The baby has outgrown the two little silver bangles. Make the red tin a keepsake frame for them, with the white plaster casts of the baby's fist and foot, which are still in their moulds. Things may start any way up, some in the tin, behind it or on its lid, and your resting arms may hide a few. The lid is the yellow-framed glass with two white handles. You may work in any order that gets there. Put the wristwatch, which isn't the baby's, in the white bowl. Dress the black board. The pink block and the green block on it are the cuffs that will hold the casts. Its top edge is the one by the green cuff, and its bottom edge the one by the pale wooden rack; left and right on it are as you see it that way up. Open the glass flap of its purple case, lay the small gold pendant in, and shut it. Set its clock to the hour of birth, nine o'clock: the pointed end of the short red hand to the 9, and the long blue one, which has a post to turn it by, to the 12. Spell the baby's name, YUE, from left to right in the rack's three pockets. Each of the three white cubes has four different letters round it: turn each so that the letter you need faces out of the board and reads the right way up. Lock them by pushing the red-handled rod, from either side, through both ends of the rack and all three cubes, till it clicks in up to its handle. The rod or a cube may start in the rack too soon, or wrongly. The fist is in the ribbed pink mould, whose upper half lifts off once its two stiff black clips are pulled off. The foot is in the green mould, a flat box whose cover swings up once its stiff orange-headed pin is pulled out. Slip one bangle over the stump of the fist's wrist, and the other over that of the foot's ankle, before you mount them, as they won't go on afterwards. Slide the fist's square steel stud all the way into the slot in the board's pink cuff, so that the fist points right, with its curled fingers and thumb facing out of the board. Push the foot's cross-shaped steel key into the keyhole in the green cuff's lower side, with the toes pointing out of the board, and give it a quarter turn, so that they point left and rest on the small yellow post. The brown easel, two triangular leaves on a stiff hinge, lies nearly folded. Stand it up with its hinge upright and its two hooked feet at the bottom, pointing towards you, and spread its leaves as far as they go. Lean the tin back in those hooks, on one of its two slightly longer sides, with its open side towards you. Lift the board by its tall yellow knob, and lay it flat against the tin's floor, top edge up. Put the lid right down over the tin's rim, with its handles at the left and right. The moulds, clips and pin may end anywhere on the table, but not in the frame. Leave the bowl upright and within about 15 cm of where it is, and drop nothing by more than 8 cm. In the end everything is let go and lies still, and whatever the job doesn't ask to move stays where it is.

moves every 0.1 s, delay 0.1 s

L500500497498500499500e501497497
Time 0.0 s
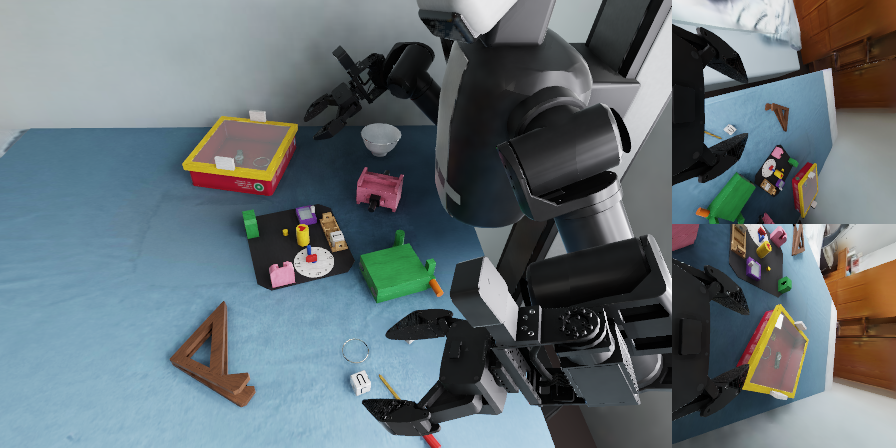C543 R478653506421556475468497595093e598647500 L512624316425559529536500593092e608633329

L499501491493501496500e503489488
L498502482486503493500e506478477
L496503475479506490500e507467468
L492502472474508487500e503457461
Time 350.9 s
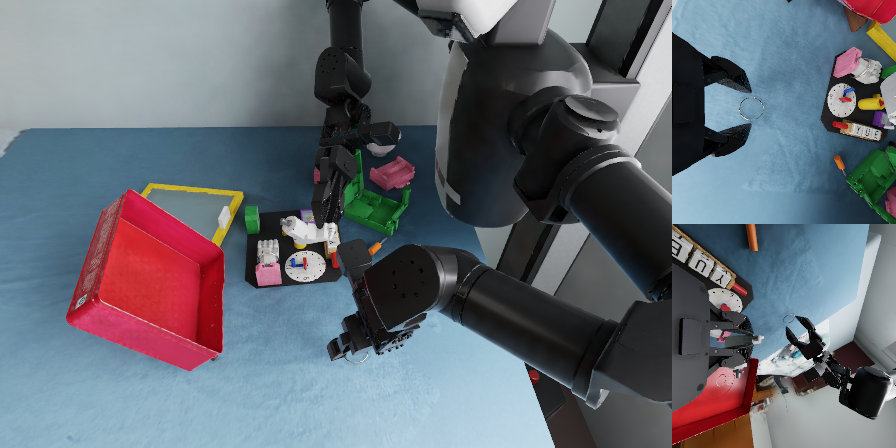C543 R495643399482546413448420468018e515559524 L511677353487594532593500536059e584583295

L501505501
L500504501
L500503501
L500503501
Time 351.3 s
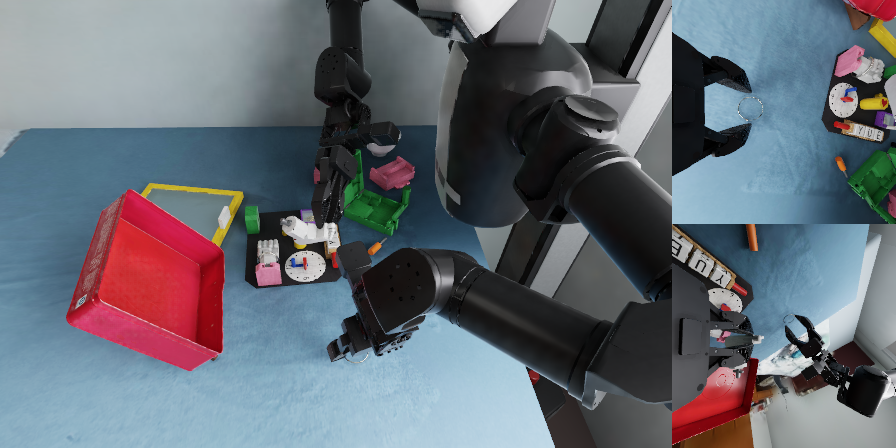C543 R495643399482546413448420468018e515559524 L511678354488594532593500536059e583583294

L501503500
L501503500
L501503500
L500503499
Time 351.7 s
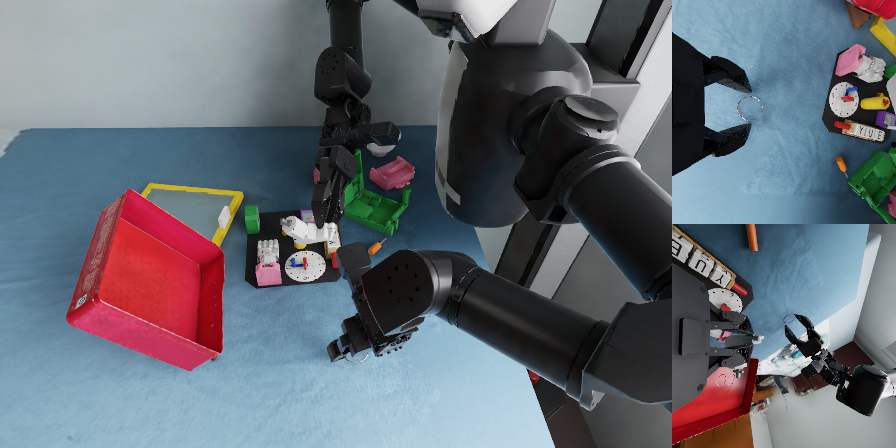C543 R495643399482546413448420468018e515559524 L511679354488594532593500536059e583583294

L500504500
L500504500
L501503500
L501503500
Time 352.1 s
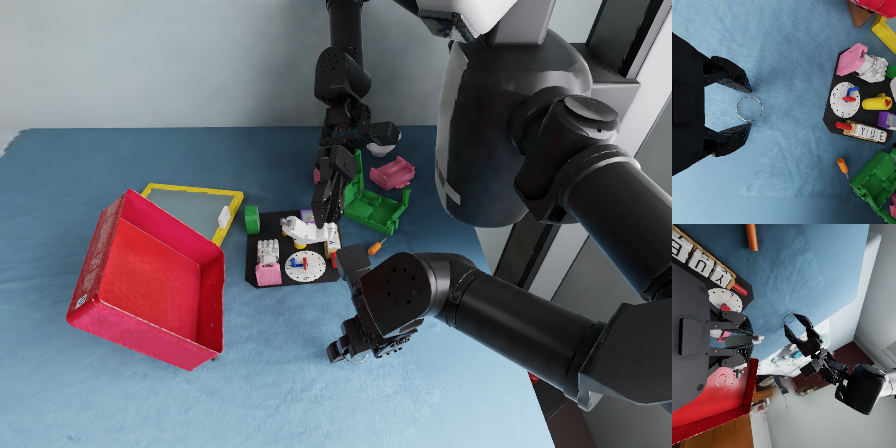C543 R495643399482546413448420468018e515559524 L511680354488594532593500536059e582583294

L501503500
L501504500
L501504499
L502504499
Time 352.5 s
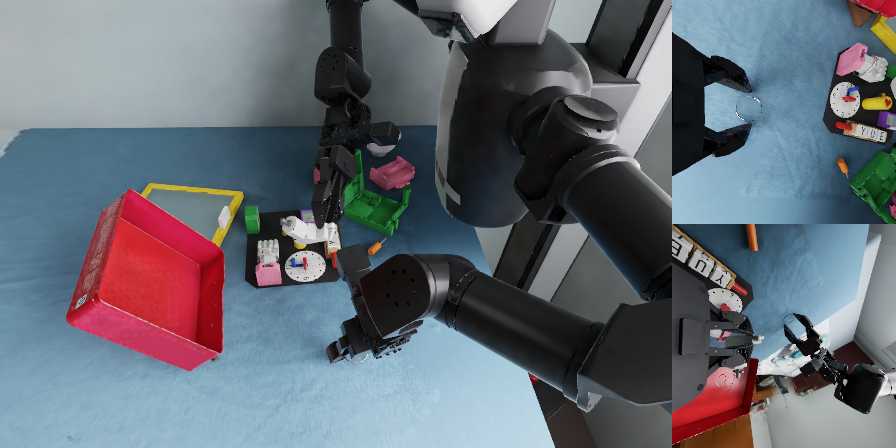C543 R495643399482546413448420468018e515559524 L511680354487594532593500536060e582583294

L502504499
L502503499
L502503499
L503503499
L503503499
L503503499
L503503499
L503503499
L503503499
L503503499
L503503499
L503503499
L503501499
L503498499
L502499499499499499479
L500499500500500500480
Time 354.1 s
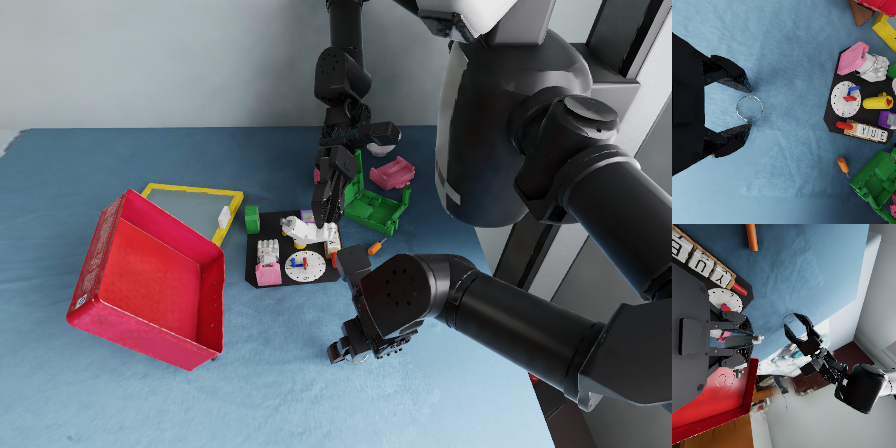C543 R495643399482546413448420468018e515559524 L511680354488594532593500537059e582583294

L500500501500501500484
L501501499500500500490
L501501499500500500490
L501501500500500500490
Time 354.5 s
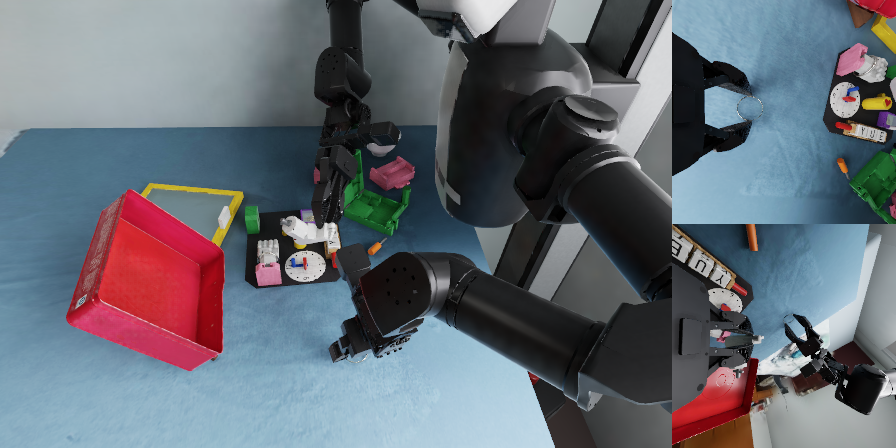C543 R495643399482546413448420468018e515559524 L511680354487594532593500536051e582583294

L501495500
L501489500
L499490500
L498490500
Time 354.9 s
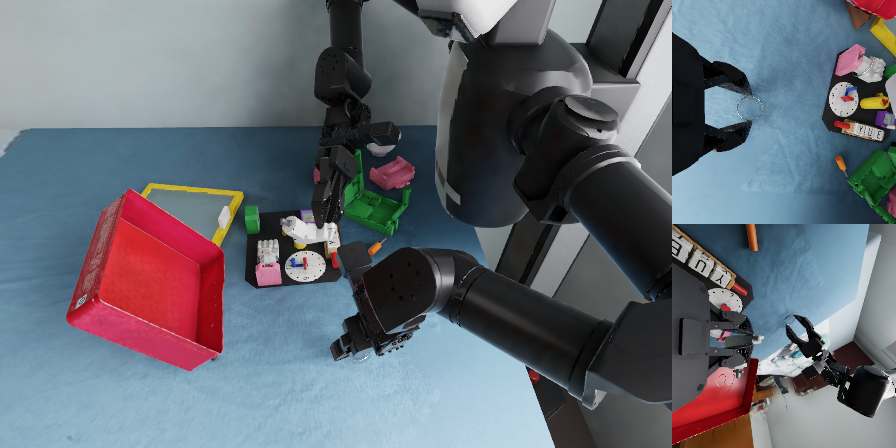C543 R495643399482546413448420468018e515559524 L512678354488594532593500536051e583583295

L500487500
L499490501
L499496501
hold
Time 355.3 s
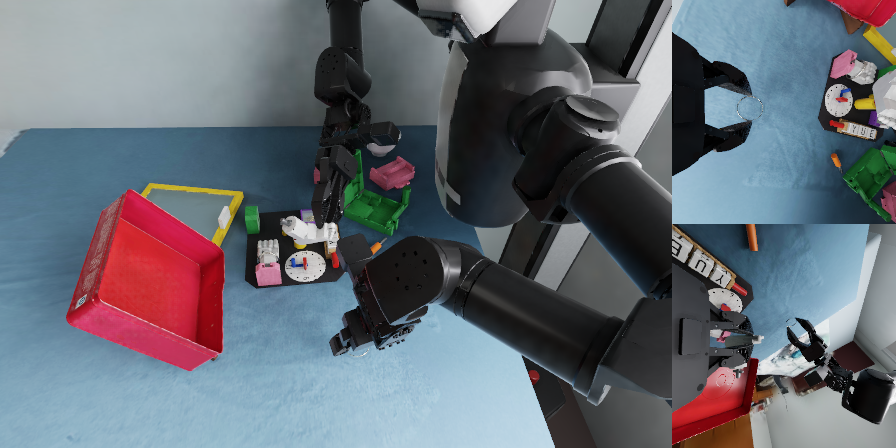C543 R495643399482546413448420468018e515559524 L512674354488594532593500536051e585583295

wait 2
L497499500500500499490e495499500
L492497500501501496490e485497499
L482493501503503494490e472495500
L471486505506504492490e460492501
